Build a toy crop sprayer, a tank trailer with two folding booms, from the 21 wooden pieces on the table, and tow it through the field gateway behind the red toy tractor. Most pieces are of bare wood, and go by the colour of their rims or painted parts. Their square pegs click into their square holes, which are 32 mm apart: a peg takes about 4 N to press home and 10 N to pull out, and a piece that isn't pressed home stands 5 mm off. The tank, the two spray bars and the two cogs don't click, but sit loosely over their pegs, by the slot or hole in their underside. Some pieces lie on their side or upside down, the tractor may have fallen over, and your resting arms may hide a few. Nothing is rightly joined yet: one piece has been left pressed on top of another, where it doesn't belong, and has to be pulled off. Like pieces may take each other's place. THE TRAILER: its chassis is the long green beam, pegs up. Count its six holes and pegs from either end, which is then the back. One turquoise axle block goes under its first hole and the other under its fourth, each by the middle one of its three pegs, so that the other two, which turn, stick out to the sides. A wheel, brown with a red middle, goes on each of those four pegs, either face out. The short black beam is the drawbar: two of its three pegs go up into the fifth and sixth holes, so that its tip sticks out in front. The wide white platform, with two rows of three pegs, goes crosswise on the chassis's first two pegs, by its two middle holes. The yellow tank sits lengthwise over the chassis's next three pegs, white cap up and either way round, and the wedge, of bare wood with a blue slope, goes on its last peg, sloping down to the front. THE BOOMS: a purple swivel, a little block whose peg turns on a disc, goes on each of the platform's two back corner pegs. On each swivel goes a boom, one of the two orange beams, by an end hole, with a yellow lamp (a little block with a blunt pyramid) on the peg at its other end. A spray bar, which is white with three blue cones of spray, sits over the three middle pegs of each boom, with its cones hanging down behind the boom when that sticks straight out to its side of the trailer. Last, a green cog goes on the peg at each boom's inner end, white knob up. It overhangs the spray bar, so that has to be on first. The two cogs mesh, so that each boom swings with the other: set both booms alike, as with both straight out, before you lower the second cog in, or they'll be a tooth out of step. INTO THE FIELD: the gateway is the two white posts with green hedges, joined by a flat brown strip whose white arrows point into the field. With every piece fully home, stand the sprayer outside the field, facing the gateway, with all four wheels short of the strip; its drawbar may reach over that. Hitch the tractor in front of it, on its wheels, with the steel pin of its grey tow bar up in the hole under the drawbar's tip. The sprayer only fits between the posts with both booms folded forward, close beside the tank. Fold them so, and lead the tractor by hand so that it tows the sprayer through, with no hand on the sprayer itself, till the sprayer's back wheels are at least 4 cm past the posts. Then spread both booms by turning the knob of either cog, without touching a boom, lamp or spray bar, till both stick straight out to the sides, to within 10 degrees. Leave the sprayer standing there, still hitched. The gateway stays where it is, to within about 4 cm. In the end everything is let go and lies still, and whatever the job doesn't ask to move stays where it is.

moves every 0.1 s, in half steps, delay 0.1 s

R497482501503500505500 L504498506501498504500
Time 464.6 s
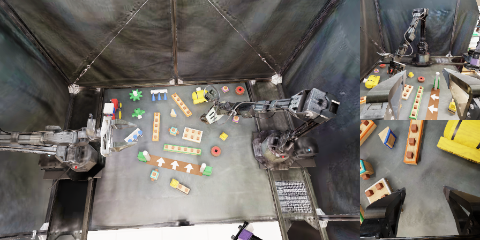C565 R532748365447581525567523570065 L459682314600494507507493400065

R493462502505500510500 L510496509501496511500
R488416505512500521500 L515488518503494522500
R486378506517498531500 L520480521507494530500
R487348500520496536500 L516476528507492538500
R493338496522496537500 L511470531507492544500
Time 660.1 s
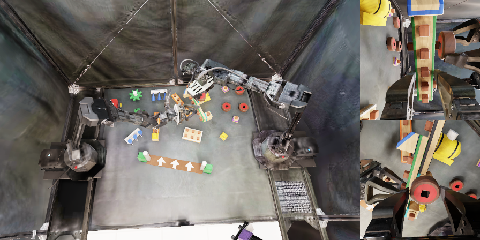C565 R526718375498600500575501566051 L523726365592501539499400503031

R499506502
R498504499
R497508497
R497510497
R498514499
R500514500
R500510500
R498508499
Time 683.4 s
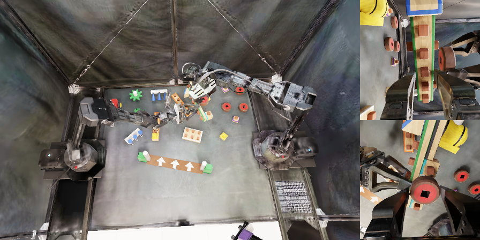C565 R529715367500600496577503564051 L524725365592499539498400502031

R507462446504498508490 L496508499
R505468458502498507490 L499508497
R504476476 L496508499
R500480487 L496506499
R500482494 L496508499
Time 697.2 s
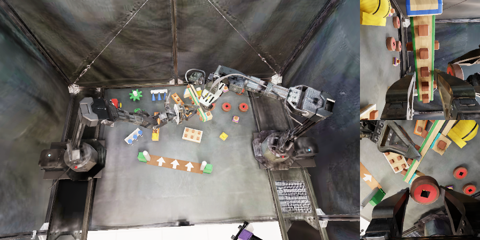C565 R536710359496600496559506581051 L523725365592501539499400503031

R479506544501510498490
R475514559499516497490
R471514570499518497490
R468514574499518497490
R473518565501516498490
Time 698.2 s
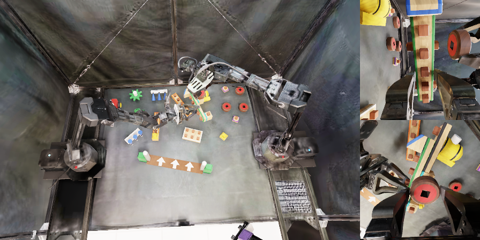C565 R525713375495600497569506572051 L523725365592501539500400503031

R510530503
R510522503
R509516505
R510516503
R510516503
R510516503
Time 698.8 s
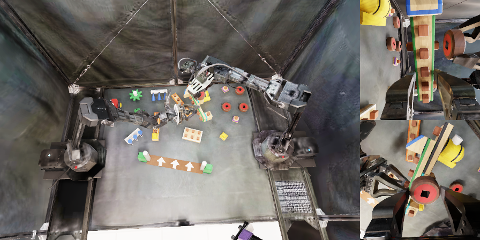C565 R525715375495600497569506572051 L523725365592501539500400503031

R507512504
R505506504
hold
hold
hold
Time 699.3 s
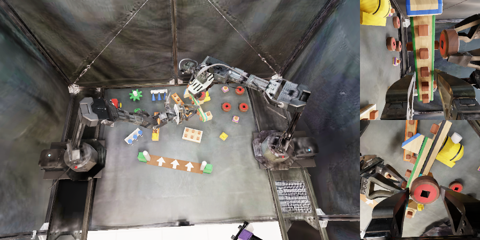C565 R526717376496600496570505571051 L523725365592501539500400503031

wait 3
R503504499
R505508497
R505506497
R503502499
hold
hold
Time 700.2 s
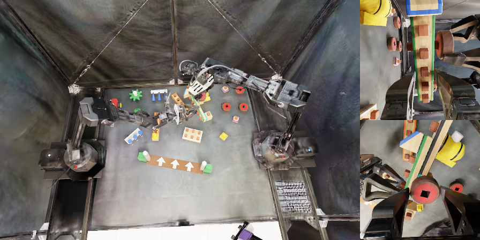C565 R527719375497600496570505571051 L523726365592501539500400503031

R501496498
R501496498
R499496497
hold
R498498499 L500496500
R498498499
R500500500
R499502502
R496502499
R495502496
R497508497 L500496500
R497512501
R498510499
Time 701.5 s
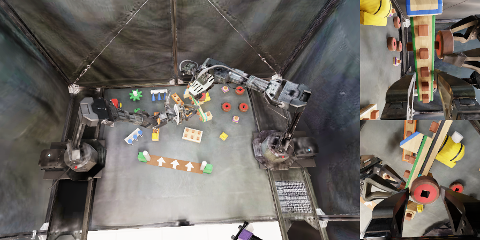C565 R527719376496600497570505571051 L523726365592501539500400503031

R500510500
R500510500
R499510497
R499510496
R499510496
R500508500
R500508500
R500508500
R498508499
R501506498
R502504501
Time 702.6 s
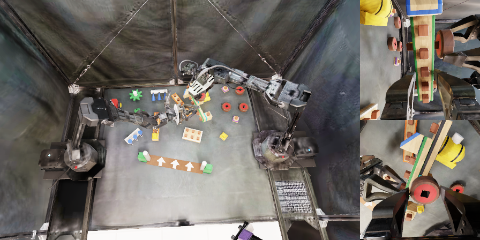C565 R526719376495600497570506571051 L523726365592501539500400503031

R501504498 L502496501
L502494501
R502504501 L502496501
hold
hold
R501504498
L502496501
L503496499
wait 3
R502504501
hold
R500490500
R502480501
R507470485
R510462468
R513458447
R516458432 L496506501
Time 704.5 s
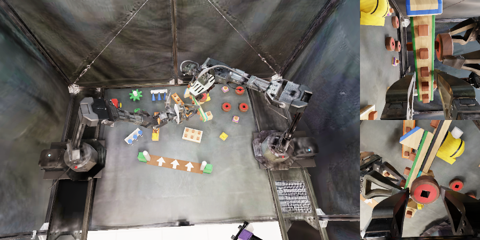C565 R528718373498600495571505570051 L524725365592499539499400502031

R518456430503498505490 L496508501
R518458430502498507490 L496510499
R516464444 L496512499
R510470457 L497512497
R504478476 L496508501
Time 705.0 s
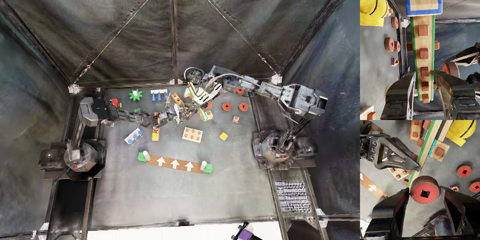C565 R532713360498600495570505571051 L524724365592499539498400502031

R502480488 L497508497
R498482493 L499506497
R499484496 L498504499
R499484497
R497484495
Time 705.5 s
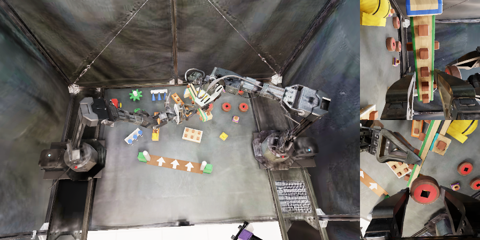C565 R533712358498600496570505571051 L523725365592500539499400503031

R497488495
R497490497
R497494501
R497496501
R497496501
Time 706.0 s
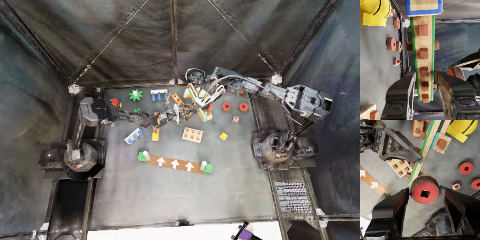C565 R533710357496600496570506571051 L523725365592501539499400503031

R499496504
R497498503
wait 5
R496502513498502499490
R492502525498504499490
R488508544499508497490
R484512562499510496490
R480512574499512496490
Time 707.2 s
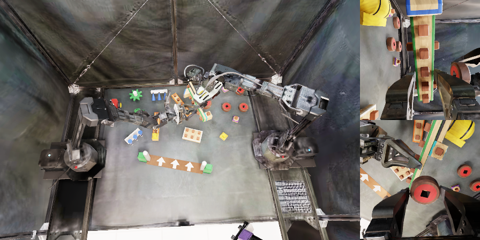C565 R530710362495600496572506569051 L523725365592501539499400503031

R478512575501512498490
R482518568501510498490
R485522558499508497490
R495528534
R501530517
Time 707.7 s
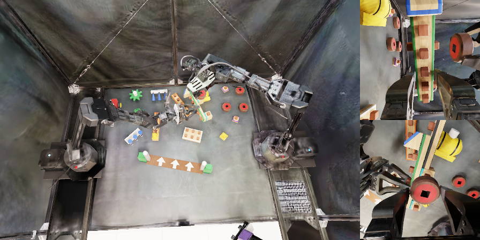C565 R525712375495600496577506563051 L523725365592501539499400503031

R503530505
R507534498
R509526499
R509520499
R509516499
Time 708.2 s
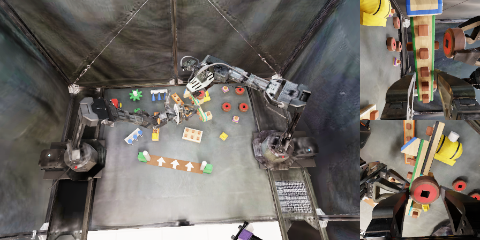C565 R525715376494600497578506563051 L523725365592501539499400503031

R509516499
R510516501
R508512501
R506512500
R504506499
R504504501
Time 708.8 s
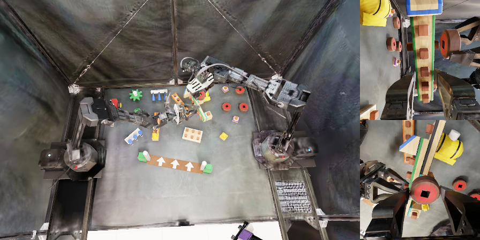C565 R525717376496600496577506563051 L523725365592501539499400503031

R504502501
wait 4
R503504497
R504506495501498498490
R503506497
R501502496
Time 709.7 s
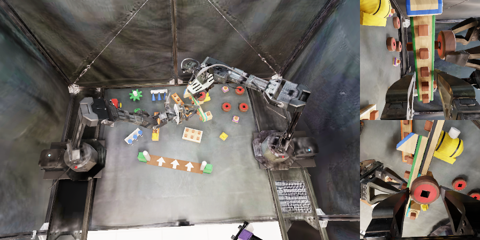C565 R526718375497600496577505563051 L523725365592501539499400503031

R499502497
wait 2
R499496497
R498498499
hold
R497502497
hold
R497502501
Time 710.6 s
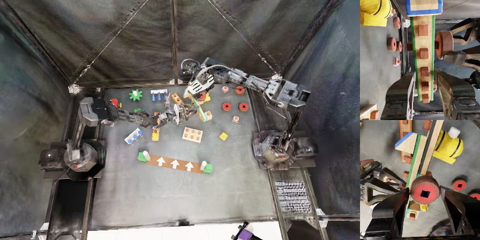C565 R527719375497600496577505563051 L523726365592501539500400503031

R499502502
R498502499
R494502498
R496508499
R498510499
R498510499
R498510499
R499506497 L503496499
R498506499 L503498497
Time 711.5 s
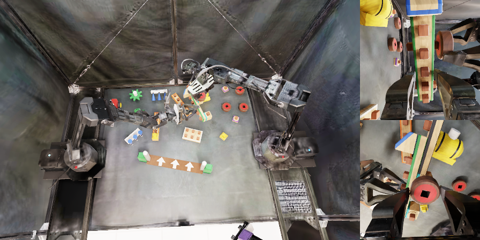C565 R526719376497600496577505563051 L523726365592501539500400503031

R499508497 L501498498
R498508499 L503496499
R498506499
R500506500
R498506499
R500506500
R499506497 L503496499
R498504499
L501496498
L502494501
L502494501
L502494501
R500490500 L502494501
R500478500 L500496500
R504468482 L499496502
R506462468
R509460446501500504490 L498502506
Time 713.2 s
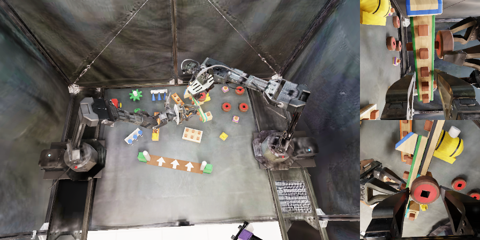C565 R527718375498600496577504563051 L524725364592500538499400502031

R512460430 L496504507
R513458427502500507490 L494510506
R515460429 L494512504
R512468443 L494508504
R508470454 L494506504
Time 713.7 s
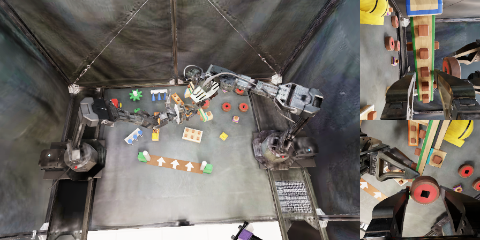C565 R530713361497600496577505564051 L524725365592500539499400502031

R506476475 L495504503
R504482489 L496504501
R504484495 L496504499
R503486497 L496506501
R501484496
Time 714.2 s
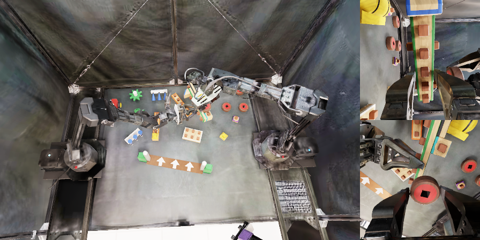C565 R530712357497600496577505564051 L524725365592500539499400503031

R503484497
R501488498
R501492498
R498496499
hold
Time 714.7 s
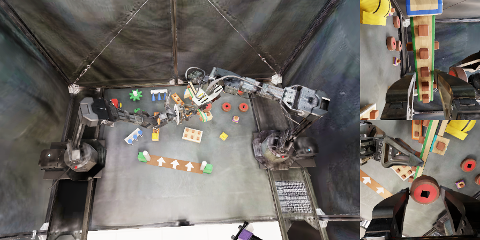C565 R531710357496600496577505563051 L523726365592501539499400503031

hold
R498496499
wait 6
R496500513
R494502525500502500490
R489506547
R489514566499506497490
R487516578499506497490
R487516580499506497490
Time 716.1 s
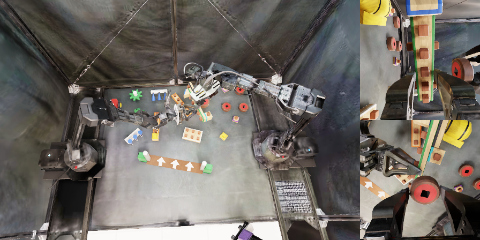C565 R528710364495600497578506563051 L523726365592501539500400503031

R490520570499504497490
R492524558
R497528537
R502532520
R502532507
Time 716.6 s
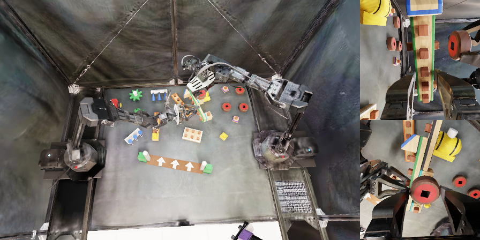C565 R525713375495600497579506561051 L523726365592501539500400503031

R508536502
R510530501
R510522503
R508518502497500495490
R508516502
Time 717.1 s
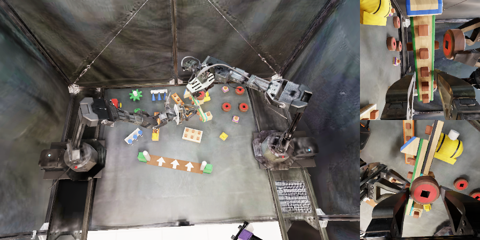C565 R525715375494600498579506561051 L523726365592501539500400503031

R508516502
R508514502
R508512502
R508508502
R504504501
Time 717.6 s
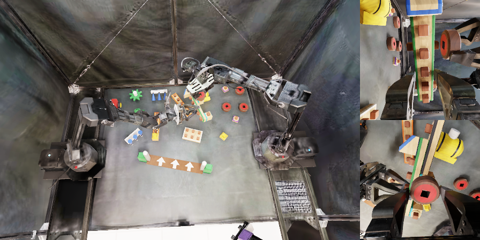C565 R525717375495600497579506561051 L523726365592501539500400503031

R504504501
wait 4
R500502500
R500504500
R500506500
R500506500
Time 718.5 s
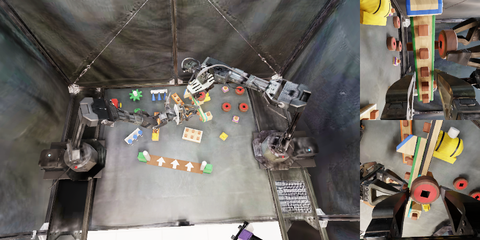C565 R526718375496600496579506561051 L523726365592501539500400503031

hold
hold
R500502500
hold
R500504500
R500502500
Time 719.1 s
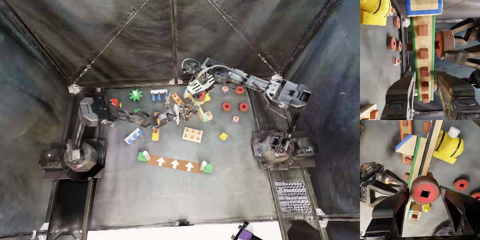C565 R526719375496600496579506561051 L523726365592501539500400503031

hold
R500502500
R500504500
R498504499
R498508499
R498510499
R499506497
hold
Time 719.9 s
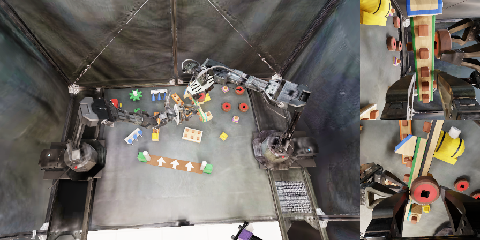C565 R526720375496600496579506561051 L523726365592501539500400503031

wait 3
R501504498 L499496502
R501506498 L501494503503500499490
R501508498 L501486503503500497490
R501508498499500497490 L504480501504500495490
R501510498 L503474503504500493490
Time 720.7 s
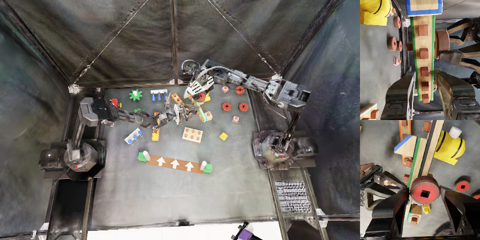C565 R526721375496600497579506560051 L523726365592501539500400503031

R503514499 L503468503507500492490
R501510496 L506466502507500492490
R503510499 L504472501504500493490
R503510499 L506472502504500493490
R501510498 L504472499504500493490
R501508498 L504478499504500495490
R501502498 L503486499
R501502498 L501490503503500497490
R503502499 L501494503503500499490
R500500500 L502498501500500500490
hold
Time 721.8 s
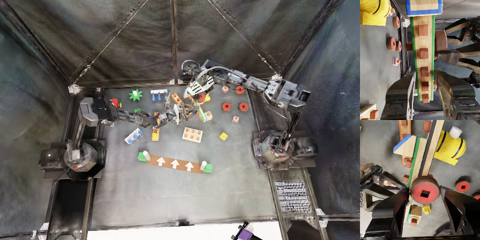C565 R526721375496600496579506560051 L523725365592500539499400502031

hold
hold
L502496501
hold
hold
hold
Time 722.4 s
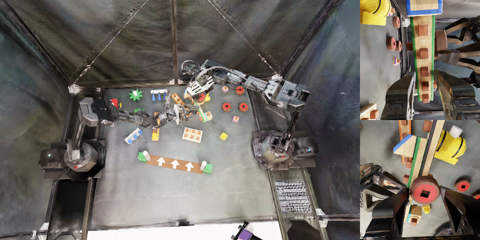C565 R526722375496600496579505560051 L523726365592500539499400502031

hold
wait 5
R500500500502500501514
R501500498502500501514
R500500500502500501512
L500504500
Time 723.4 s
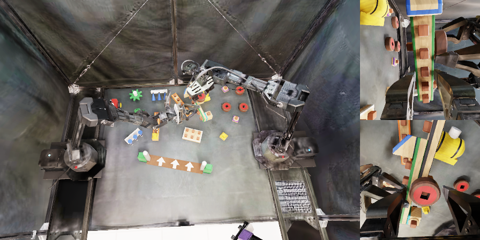C565 R526722376497600497579504561062 L523725365592500539499400502031

L499506497
L498506499
L498506499
R499496496
R501490498
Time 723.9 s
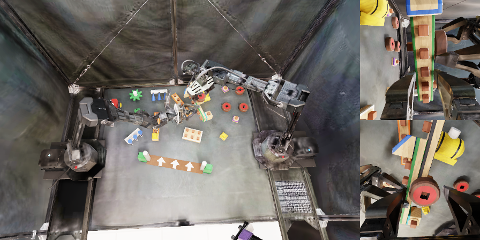C565 R526722376497600497579504561063 L523725365592500539499400502031

R501492498 L499504497
R500492500
R500490500 L500504500
R500492500 L499504502
R498492499 L497506501
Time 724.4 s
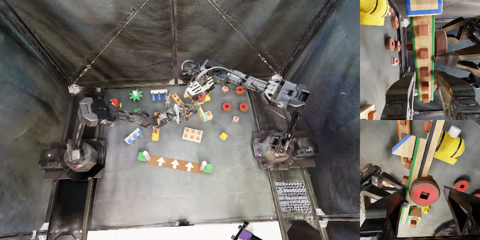C565 R526722375497600496580504560063 L523725365592500539499400502031

R497492501
R497492503
R499494504 L497506501
R499496502 L497506501
hold
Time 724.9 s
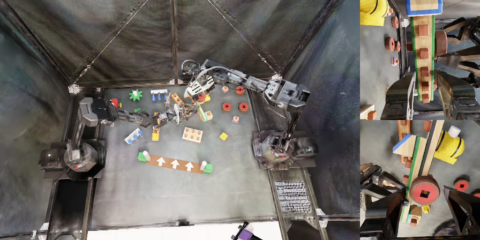C565 R526721375497600497580504560063 L523725365592500539499400502031

hold
hold
hold
L501504498
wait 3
L501504498
hold
R499486502
R501474503 L500504500
R511450506500504500500
R520432511500508500500
R565442527500524500500
